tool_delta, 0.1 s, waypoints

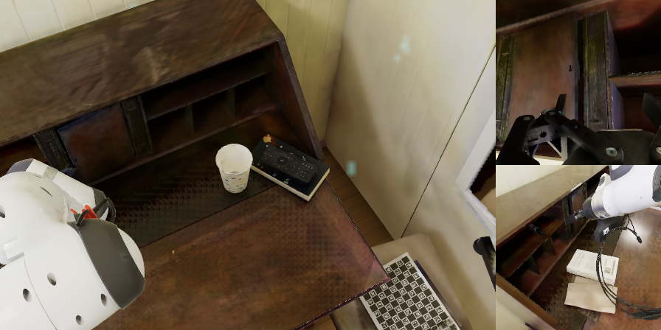R -445 1037 691, -9 54 84, -99 1 -12, 84. Camera 1198, 0 83 56, 100 0 0

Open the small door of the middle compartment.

R502465524501501502499
